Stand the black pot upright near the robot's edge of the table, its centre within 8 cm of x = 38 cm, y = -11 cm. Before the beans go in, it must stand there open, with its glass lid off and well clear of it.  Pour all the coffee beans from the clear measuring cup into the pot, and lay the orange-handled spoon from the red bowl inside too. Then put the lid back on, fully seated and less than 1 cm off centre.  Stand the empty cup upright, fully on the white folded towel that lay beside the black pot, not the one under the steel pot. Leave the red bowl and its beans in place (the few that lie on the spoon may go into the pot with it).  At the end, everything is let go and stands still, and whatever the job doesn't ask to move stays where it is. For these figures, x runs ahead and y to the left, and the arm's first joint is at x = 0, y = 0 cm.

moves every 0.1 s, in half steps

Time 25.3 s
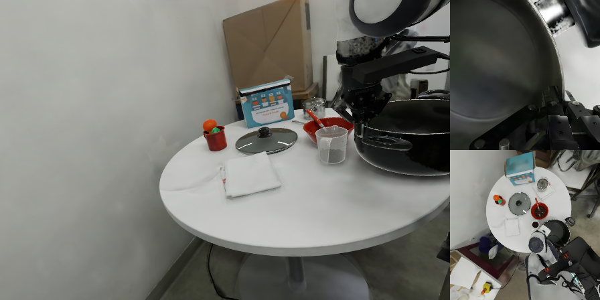C523 R570567377505600502400505494004e596408319

R508526491
R509526489
R509524489
R511522488
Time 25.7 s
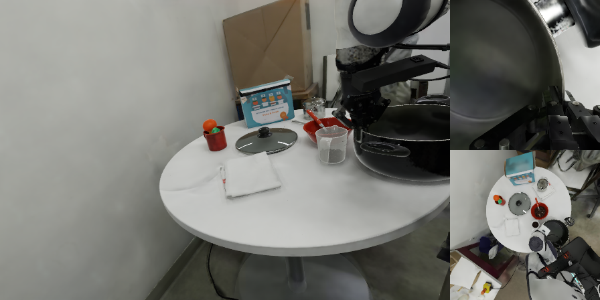C523 R570571377505600502400505494004e594410322

R511514488
R511508488
R510502486496498501537
R510502486496498501537
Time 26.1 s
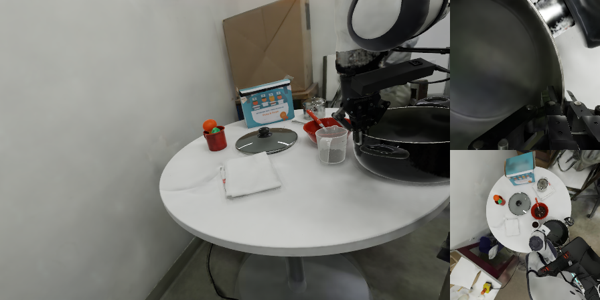C523 R570572377505600502400505495012e594411323

R510502486496498499533
R508502485496498499524
R508502485496498499514
R505502484496498499505
